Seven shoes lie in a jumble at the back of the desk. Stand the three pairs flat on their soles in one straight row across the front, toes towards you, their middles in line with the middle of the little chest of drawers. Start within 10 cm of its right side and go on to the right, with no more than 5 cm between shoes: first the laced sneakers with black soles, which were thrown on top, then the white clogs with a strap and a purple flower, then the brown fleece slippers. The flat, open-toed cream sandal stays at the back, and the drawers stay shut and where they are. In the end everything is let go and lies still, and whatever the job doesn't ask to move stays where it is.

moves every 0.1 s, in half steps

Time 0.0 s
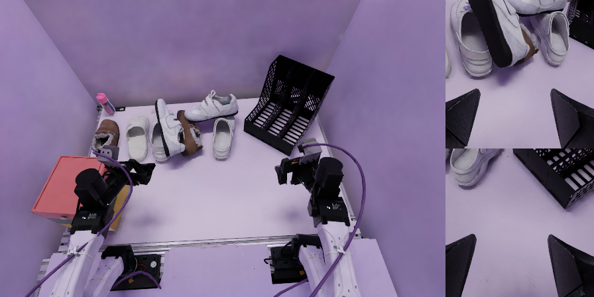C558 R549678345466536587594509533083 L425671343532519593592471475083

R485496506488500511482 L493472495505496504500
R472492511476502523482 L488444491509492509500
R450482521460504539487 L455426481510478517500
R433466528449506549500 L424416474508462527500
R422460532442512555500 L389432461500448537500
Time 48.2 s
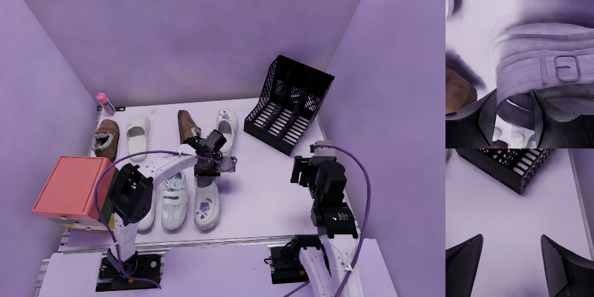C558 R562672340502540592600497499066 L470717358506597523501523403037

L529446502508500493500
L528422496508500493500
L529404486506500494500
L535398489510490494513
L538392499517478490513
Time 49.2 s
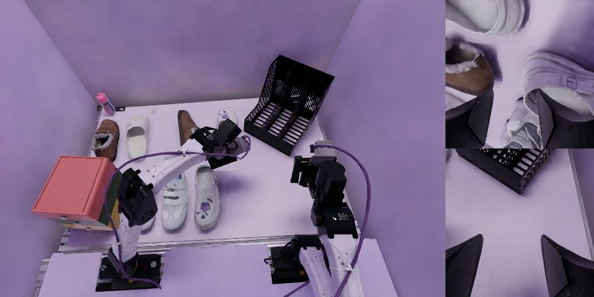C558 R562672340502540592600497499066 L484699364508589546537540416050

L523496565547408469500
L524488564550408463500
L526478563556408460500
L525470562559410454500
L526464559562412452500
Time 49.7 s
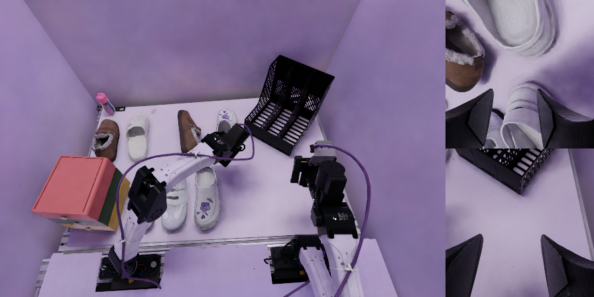C558 R562672340502540592600497499066 L487704371494577564578544455050

L525460557562416447500
L524458555564418446500
L525456553565422443500
L525452550565422441500
L527446549568426437500
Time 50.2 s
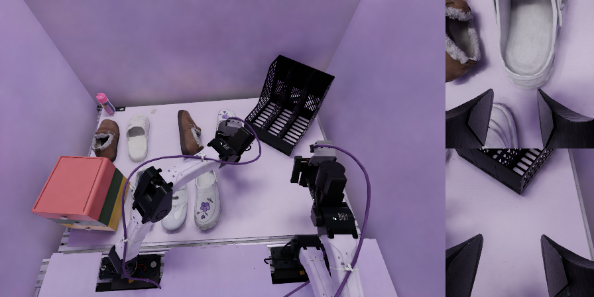C558 R562672340502540592600497499066 L492703377482560578597524504050

L526442547570428436500
L525436548570432433500
L524430546572434432500
L521426546574438431500
L520424544576440430500
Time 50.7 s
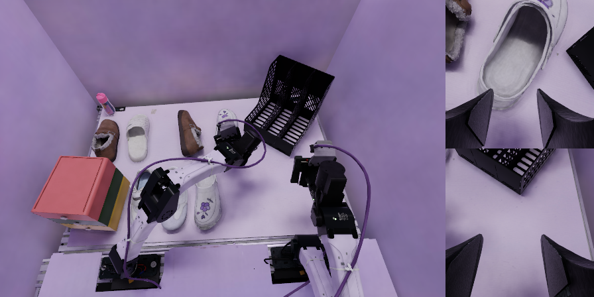C558 R562672340502540592600497499066 L497700383471542586590483539050

L516432546573444434500
L512440550571448435500
L500460566560456451500
L486478578549466464500
L483474564536474478500
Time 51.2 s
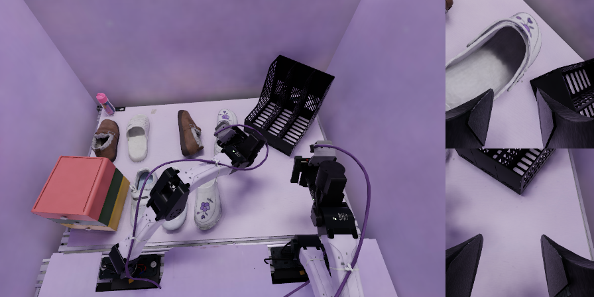C558 R562672340502540592600497499066 L502700392463527589571446546050

L476468543526480485500
L476454527520482491500
L484446516518486492500
L487448510518488495500
L483458507515488498500
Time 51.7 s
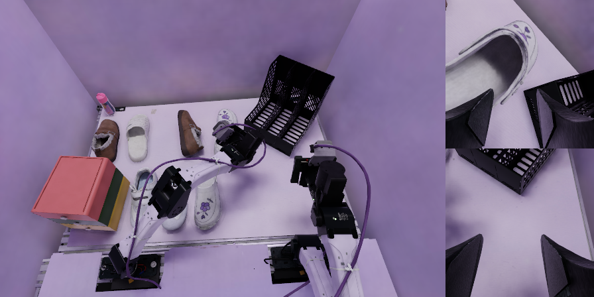C558 R562672340502540592600497499066 L500700396461524589566440545050

L485462506512490500500
L486470503507492501500
L489476501504494500500
L494482501
L496490500
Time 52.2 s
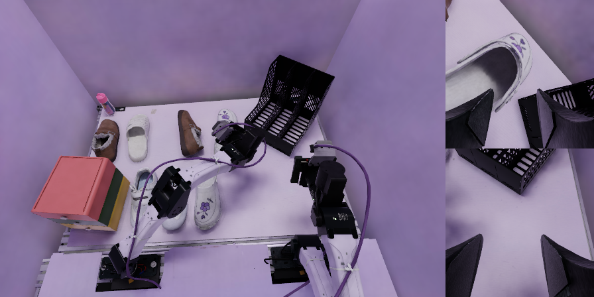C558 R562672340502540592600497499066 L499696397457520588564438545050

L497496499
hold
hold
hold
hold
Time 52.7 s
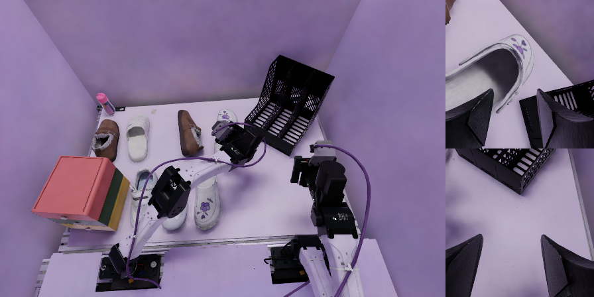C558 R562672340502540592600497499066 L499696397456520588564439546050

hold
hold
L493504524497506499500
L483512551496508500500
L481520565496508500500
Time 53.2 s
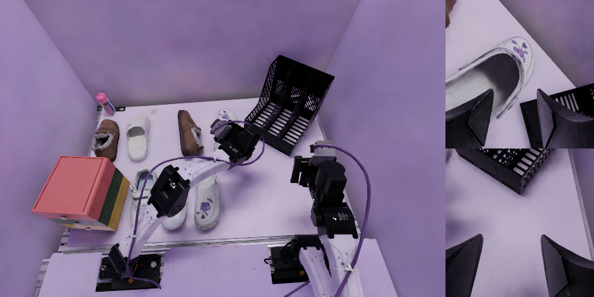C558 R562672340502540592600497499066 L496696400456521587564439547050

L487528571497508499500
L503540563497508499500
L517564550495510503500
L520578537490512508500
L516574528490510508500
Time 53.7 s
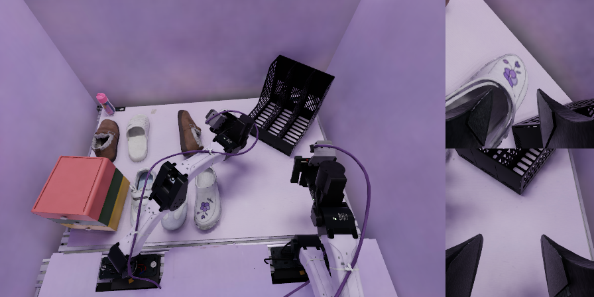C558 R562672340502540592600497499066 L493696410457521588563437546050

L513558523493508504500
L512544518495508503500
L513542511495508503500
L511544508495506503500
L511544508495506503460
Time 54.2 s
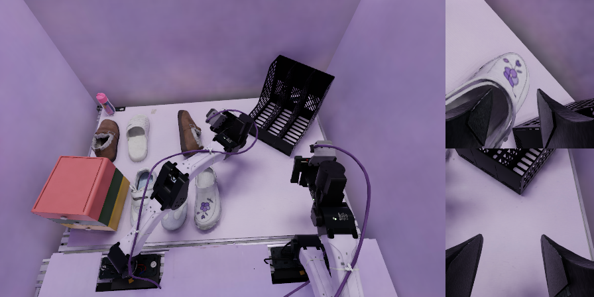C558 R562672340502540592600497499066 L493697412457521588564438546045

L510544506495506503460
L510544506495506503461
L510540506497504502488
L506538503496504505489
L504538500494504506490
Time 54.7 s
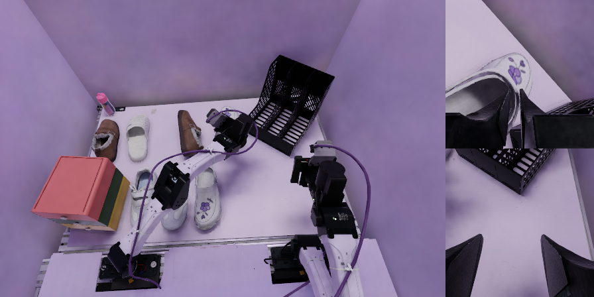C558 R562672340502540592600497499066 L494697413458520589563436544011

L503538496492504507490
L502538495490504508490
L496526493490502508490
L493514492490502508490
L486492492490502508490
L479474491490502508490
L474452490490502508490
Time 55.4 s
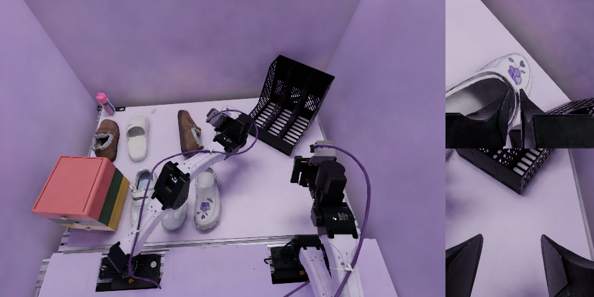C558 R562672340502540592600497499066 L494697414459520589563436543011

L466430489490502508490
L470432487492500507490
L473434488497498506490
L477434488
L480434488
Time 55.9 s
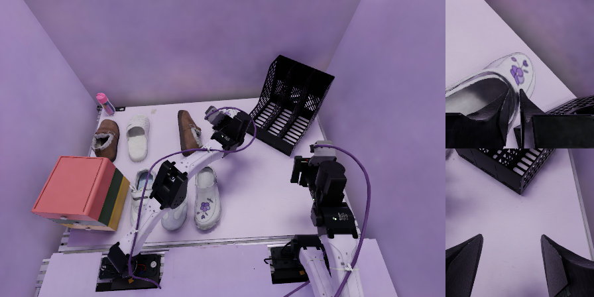C558 R562672340502540592600497499066 L493697414461524589566439545010

L480434488
L480434488
L482436492
L486436496507496496491
L493444499510496492494
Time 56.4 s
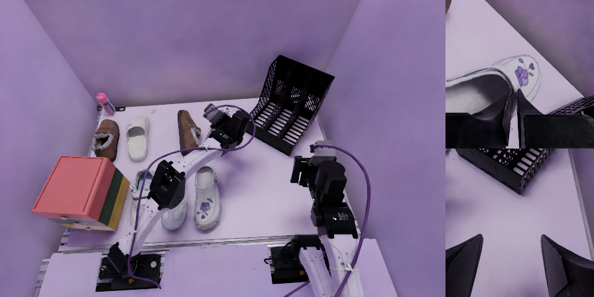C558 R562672340502540592600497499066 L490695412460525588569445547006

L497454504511496491495
L500462504511496491495
L501470506511496491495
L501476506510496492495
L503478505510498492495
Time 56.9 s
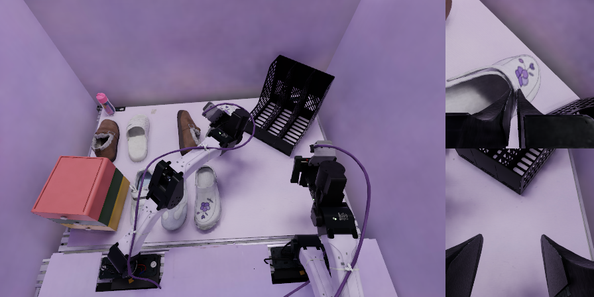C558 R562672340502540592600497499066 L490692412460524588568444547006

L503480505508498493495
L503482505508498493495
L504488503504500495495
L504492503
L503496501
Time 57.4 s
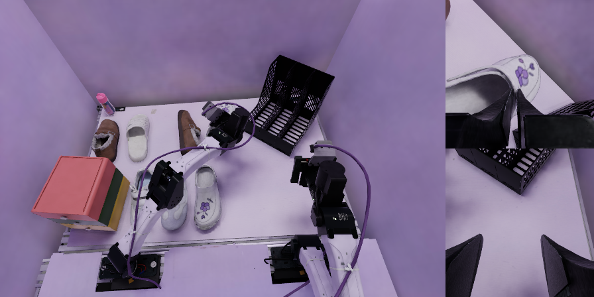C558 R562672340502540592600497499066 L490690412459522588566441546006

L503496501
hold
hold
L503504501
L503504501
L503504501
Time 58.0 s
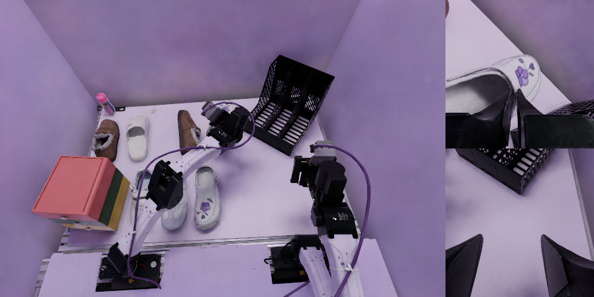C558 R562672340502540592600497499066 L490689412459522588566440545006

L503506501
L502508499
L502508499
L498474501500506500495
L494442501500510500495
L492414502502514499495
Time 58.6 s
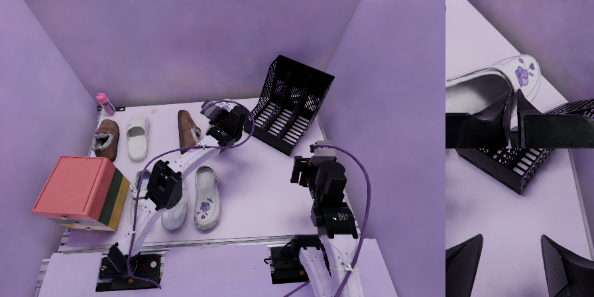C558 R562672340502540592600497499066 L490685413461522589566439544006

L491392500502516499495
L494376494501524502495
L499368489499530507495
L511366471495548516495
L522360458492562523495
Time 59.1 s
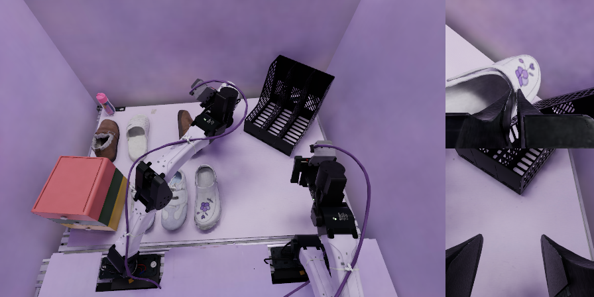C558 R562672340502540592600497499066 L488658412474519595570435532006

L539392442486578533495
L553424431481586540495
L570478424478592547495
L580522421474596551495
L585558414473598554495
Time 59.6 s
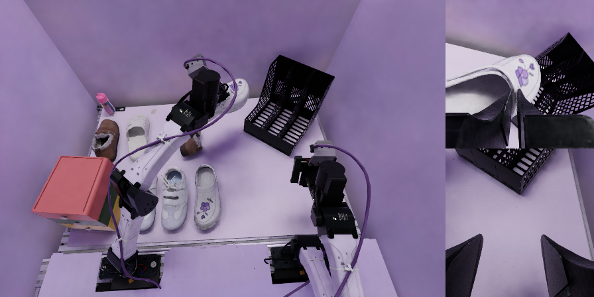C558 R562672340502540592600497499066 L494640400515524596587450499006

L584570408475598553495
L577572400478598547495
L571568394482600542495
L569570386485602538495
L567576385487604535495
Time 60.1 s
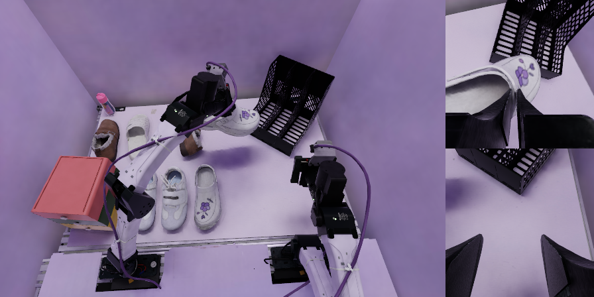C558 R562672340502540592600497499066 L504648384553543574585468458006

L565580382490606531495
L564578377492606527495
L558566374499608519495
L555552373503610510495
L550544376508612502495
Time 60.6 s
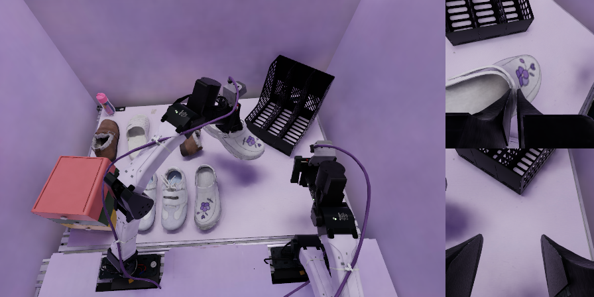C558 R562672340502540592600497499066 L511656367577552537554476420006

L544530377511612496496
L538528383516610487496
L531528387517608481496
L524542391510604476496
L515558391502598474496
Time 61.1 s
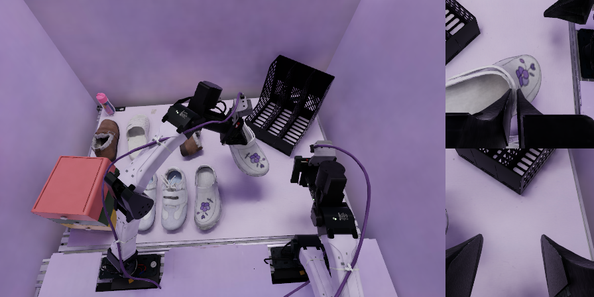C558 R562672340502540592600497499066 L515656351589545496503486401006

L504588400481584478496
L494616407463570486496
L486622421449552494496
L483628436441538501496
L481626446437528506496
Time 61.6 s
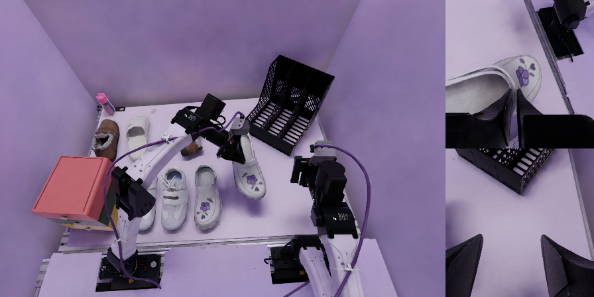C558 R562672340502540592600497499066 L513669340585539466474476407006

L479616450437520506496
L480600452437516503496
L480590452439512502496
L486578455444510499496
L489576456447510500496
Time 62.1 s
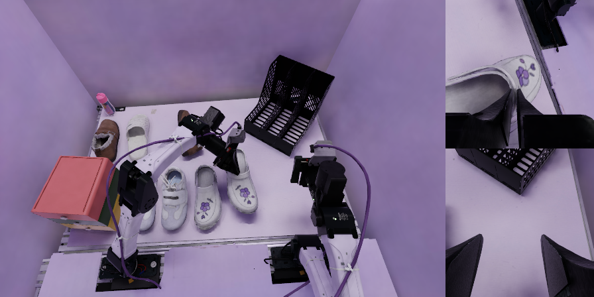C558 R562672340502540592600497499066 L509683337582537456473457414006

L495572462455508498496
L501568470462508494496
L502564471465508494496
L505558476468508492496
L505554476470506491496
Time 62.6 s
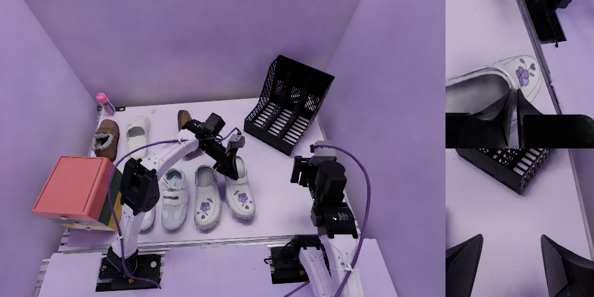C558 R562672340502540592600497499066 L508690336581537454473453416006

L504556475468506492496
L503554473468506492496
L503546473468506492496
L503546473468506492496
L501548470467506493496
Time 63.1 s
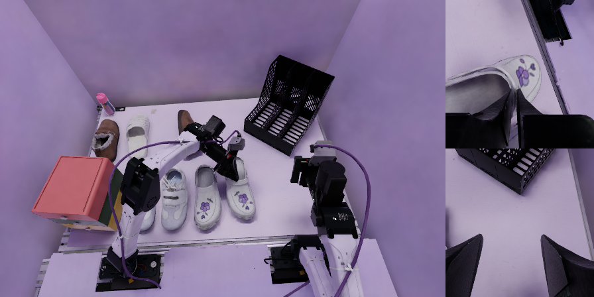C558 R562672340502540592600497499066 L509694336581537454473454415006

L501546470467506493496
L501540470467506493496
L501538470468506495496
L500538468468506495496
L500538468468506495496
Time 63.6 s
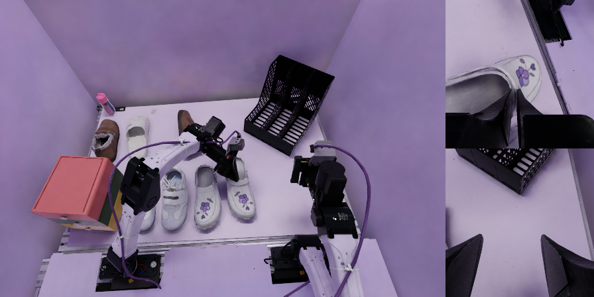C558 R562672340502540592600497499066 L509694336581535454472454416006

L499538469467506498496
L499536473470506499496
L498532476475504500496
L496524481484504504496
L493522488493502508495
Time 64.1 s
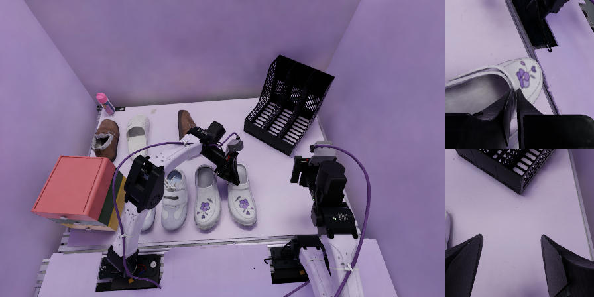C558 R562672340502540592600497499066 L510696334582524448467446423006

L493522492496500509496
L494520497499500510496
L494522497499500510496
L494520497499500510496
L495520498499500510496
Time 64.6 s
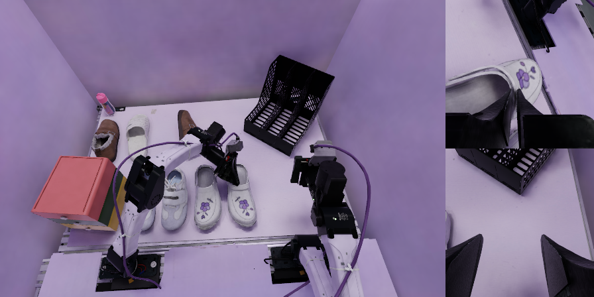C558 R562672340502540592600497499066 L509696333582523447466445424006

L496520500500498509496
L497520502500498509496
L497520502503498510496
L496520500501498511496
L497520502501498511496
L496510500503500505496
L497500499503502501496
R480500518496486500500 L497500499503502501540
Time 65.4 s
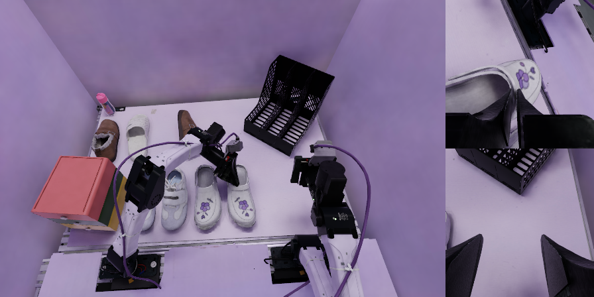C558 R562672340502540592600497499066 L509696333582523447466444424008

R460500536491474500500 L498500501504500500540
R433500560487456501500 L491492509504500500534
R413498578485442502500 L488472520507500496500
R395498586489432504500 L483460530508502493500
R386496587492426507500 L475456537505502493500
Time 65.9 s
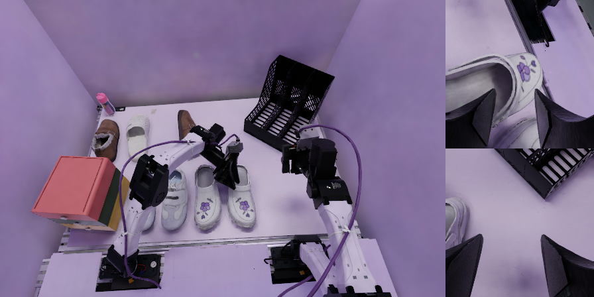C558 R551676352479553582597501524066 L508699334580525445466443425045

R380500585496424509500 L451438555509494495512
R377496582501422513500 L429422565510486497512
R374500582504422516500 L401396573522478502508
R372508578507422517500 L385378580535472506500
R372512574511422519500 L372368562543468515500
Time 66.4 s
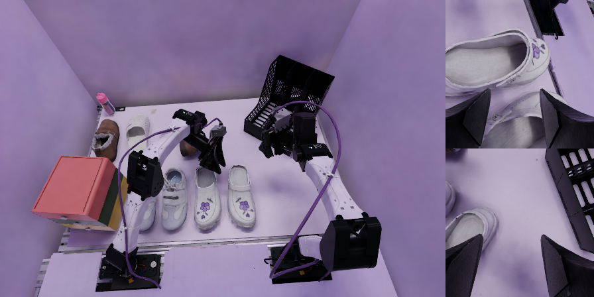C558 R531681369444555562578511561066 L492692349584531456477447418057

R372514571513422523500 L369346543550466520500
R375516567516422525500 L374334513552464524500
R377520564520424528500 L383346499549460526500
R379528554522424531500 L389378486541454528500
R379532547525426532500 L393402489537450530500
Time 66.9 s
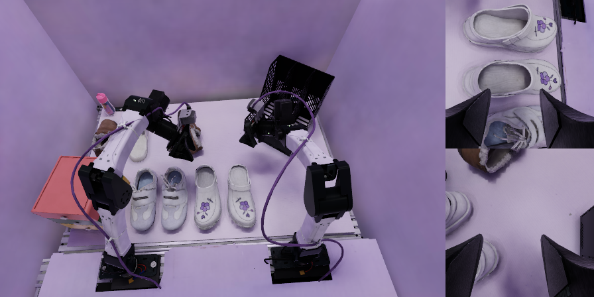C558 R511690384417543535546516588066 L468669349583553484504466406057

R377540534525426536500 L394422490534444529500
R377548525526426538500 L393428493534438529500
R373554502521430538500 L391436494535430526500
R372560484519434538500 L388440496536426523500
R382548469515448531500 L387446499540418519500
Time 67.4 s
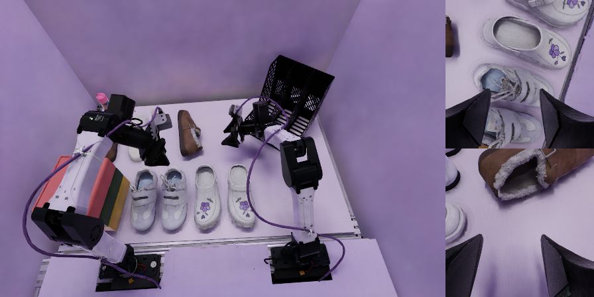C558 R489706390403524505508512599066 L447663342570569519542481411057

R389534466511462524500 L385448502542414518500
R426508475507476517500 L387450506545410511500
R458490487504486511500 L385444511551408508500
R485484494502492508500 L386444513555406504500
R495490496497494504500 L388438512559406499500
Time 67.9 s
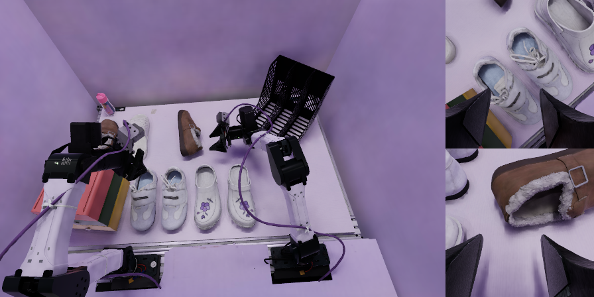C558 R477709387402516494495505600066 L426663336541570558581500442057

R498498492495494503500 L391432510563408494500
R500500491492494502500 L392426507567410493500
R500504491491496500500 L394420502572412490500
R501506493493498499500 L396416498576414488500
R502508495495498498500 L403414494577418487500
